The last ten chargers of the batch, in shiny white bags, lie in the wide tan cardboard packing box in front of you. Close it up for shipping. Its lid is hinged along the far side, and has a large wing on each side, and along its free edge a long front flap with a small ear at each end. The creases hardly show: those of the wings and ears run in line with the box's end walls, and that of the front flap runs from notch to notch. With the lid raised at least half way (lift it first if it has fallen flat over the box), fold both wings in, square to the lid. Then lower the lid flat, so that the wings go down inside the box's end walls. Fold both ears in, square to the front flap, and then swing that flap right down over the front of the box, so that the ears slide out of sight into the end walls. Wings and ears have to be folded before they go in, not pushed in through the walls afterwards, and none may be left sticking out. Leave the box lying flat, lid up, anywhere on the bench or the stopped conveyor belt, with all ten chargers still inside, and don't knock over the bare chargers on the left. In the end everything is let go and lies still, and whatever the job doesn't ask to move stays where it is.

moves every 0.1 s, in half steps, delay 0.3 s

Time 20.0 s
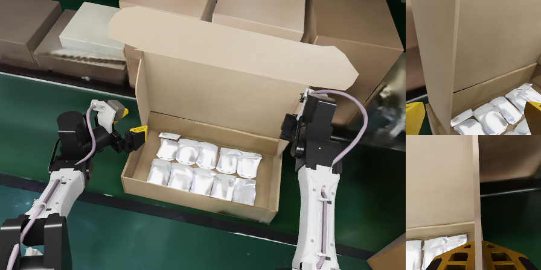C554 R576660378523560577596499473003 L467675386570513570571488431083

R494514475514498497500 L496378466504488509494
R491518469518498496500 L503388462504488509494
R492520467518498496500 L511394460502488508494
R494516475514498497500 L513414468504492507494
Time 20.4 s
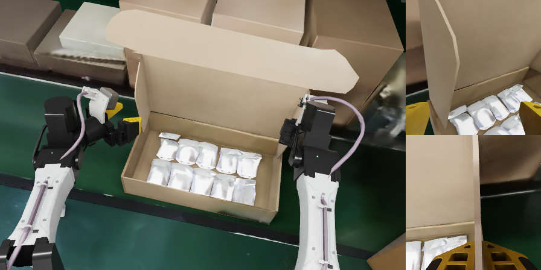C554 R576661376523556580596499473003 L465661381567521571574483435074

R493520471514500497500 L513414468504492507494
R492526465519498495500 L514414464497490507494
R492530459521500495500 L520404456495488505494
R495524468516500496500 L516412463503490503494
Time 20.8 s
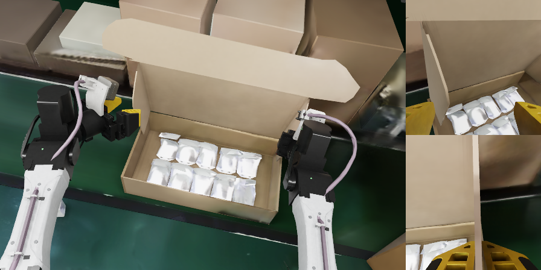C554 R575664371524547585596500473003 L467648375563526573578481440065

R495528468518500496500 L518414463500488502494
R493536461523500494500 L521422458492486502494
R494540458525500494500 L525420459492484502494
R493550454529500493500 L523438476494484501494
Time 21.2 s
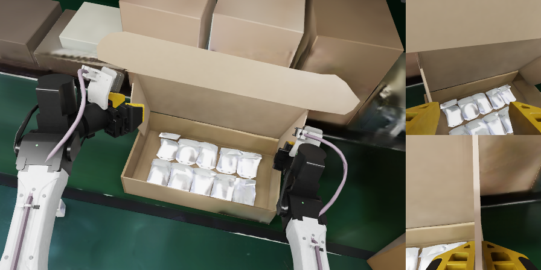C554 R574668366525535590596501473003 L470638369560533573580479444057

R492558450533500492500 L518468496490484500494
R493546463521500495500 L508492508490486500494
R494548466521500495500 L506502515490488500494
R493560463527500494500 L508502515490490500494
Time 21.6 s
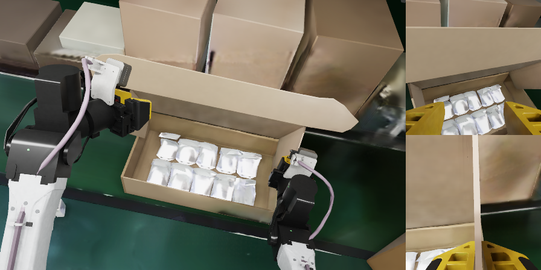C554 R572676359526517595596502473003 L476626361556537574583477448048

R493578463527500494500 L513500513490492500494
R493588469522500497500 L516502515490492502494
R495568481510500500500 L509500512494492501494
R495556489 L509500512494492501494
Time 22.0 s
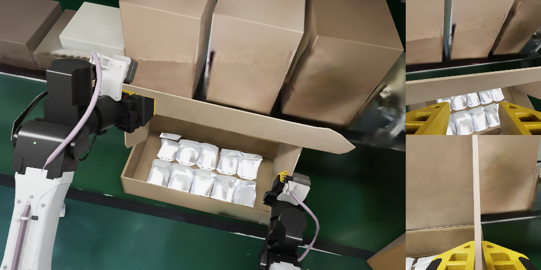C554 R571683352527497596596502473003 L478626362553542574585474454039

R496550491497500503500 L511502510492492502494
R498548490493500504514 L519516520488490501494
R496544491489500505507 L523532529484486500494
R494530483485498506517 L523554538477484497494
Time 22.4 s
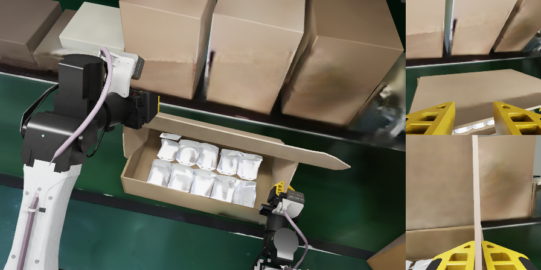C554 R571689349526485595596503474003 L480627363550546573587473458030

R492520475483498506513 L522568542472482496494
R492500473491498504508 L517562535474482496494
R491486455491496504509 L510560526476492495494
R492496432481496507509 L507558519478502495494
